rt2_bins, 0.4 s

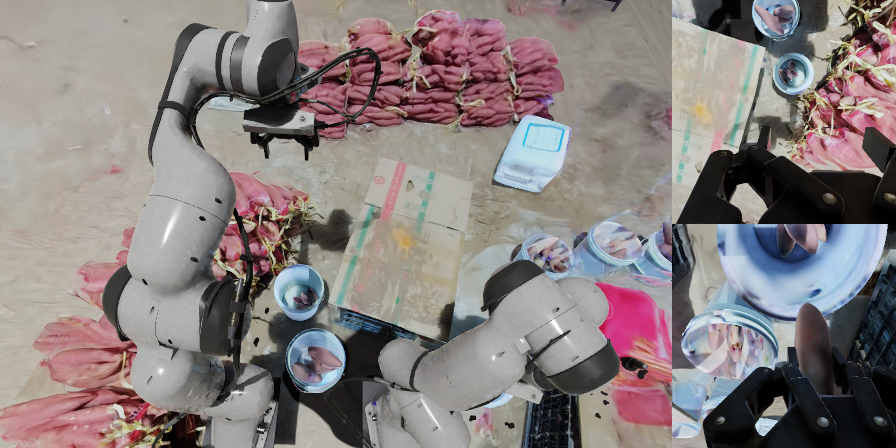R 196 -581 354, 39 -13 -91, 30 96 -1, 37. L 473 99 918, -8 0 -100, 0 100 0, 89. Camera -106 -26 1547, 54 0 -84, 4 -100 2

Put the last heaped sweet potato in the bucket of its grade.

0 124 127 93 128 128 130 255 128 128 128 128 128 128 0
